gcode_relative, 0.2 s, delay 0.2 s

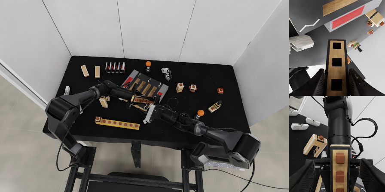R 206 -9 217, 50 85 -17, 74 -32 59, 61. L 272 -19 133, 2 -86 -52, 75 -33 57, 31. Camera -158 -24 922, 50 0 -87, 3 -100 2

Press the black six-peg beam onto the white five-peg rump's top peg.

T1 G91 G1 X3.7 Y5.8 Z-0.9 A0.0 B0.0 C0.0 S61.9
T2 G91 G1 X0.0 Y0.0 Z0.0 A0.0 B0.0 C0.0 S0.0
